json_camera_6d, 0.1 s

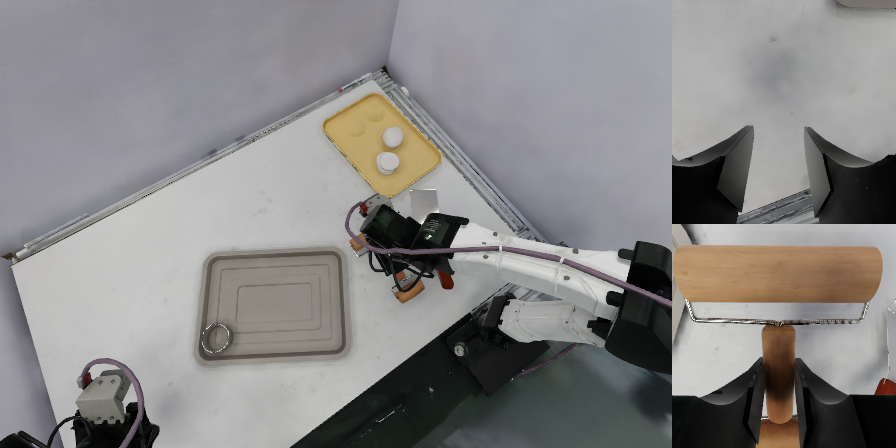R 120 81 711, -17 6 98, 86 -49 18, 24. L -352 370 557, -2 -5 100, 100 -5 2, 46. Camera 759, 0 -36 -93
{"right": {"position": [0.120, 0.081, 0.711], "rotation": [-0.489, -0.872, -0.035, 0.855, -0.486, 0.179], "gripper": 0.024}, "left": {"position": [-0.352, 0.370, 0.557], "rotation": [-0.054, -0.997, -0.050, 0.998, -0.055, 0.016], "gripper": 0.046}}

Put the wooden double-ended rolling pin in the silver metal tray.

{"right": {"position": [0.059, 0.103, 0.668], "rotation": [-0.696, -0.710, -0.107, 0.669, -0.696, 0.262], "gripper": 0.000}, "left": {"position": [-0.352, 0.370, 0.557], "rotation": [-0.053, -0.997, -0.051, 0.998, -0.054, 0.017], "gripper": 0.046}}
